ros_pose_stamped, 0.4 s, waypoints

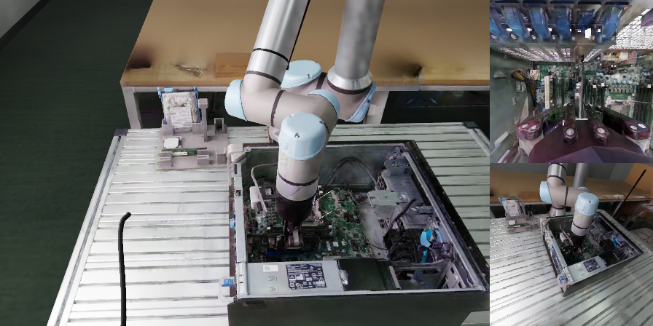R 457 -70 68, -1 0 -100, -100 -2 1, 16. Camera 981 -187 764, -75 3 -66, 3 100 0
pose: {position: {x: 0.4567, y: -0.0701, z: 0.0675}, orientation: {x: 0.716, y: -0.698, z: -0.001, w: 0.004}}
gripper: {position: 0.0158}

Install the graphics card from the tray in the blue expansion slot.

pose: {position: {x: 0.4557, y: -0.0696, z: 0.0831}, orientation: {x: 0.716, y: -0.698, z: -0.001, w: 0.004}}
gripper: {position: 0.0361}
